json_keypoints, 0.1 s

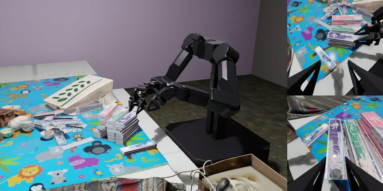R 561 90 131, 56 55 -62, 69 -72 -1, 48. L 520 279 233, 57 -42 -71, -60 -80 -1, 72. Camera 1076 1686 853, -32 -88 -34, -94 34 0
{"right": {"points": [493.7, 23.8, 205.5, 537.6, 114.3, 131.7, 584.6, 65.2, 130.8]}, "left": {"points": [451.4, 328.7, 317.3, 492.5, 241.6, 232.2, 547.4, 315.5, 232.9]}}

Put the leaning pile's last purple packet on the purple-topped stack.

{"right": {"points": [496.1, 23.6, 207.7, 535.2, 118.4, 133.4, 591.4, 59.6, 132.4]}, "left": {"points": [451.4, 328.6, 317.4, 492.6, 241.6, 232.3, 547.2, 315.4, 232.8]}}
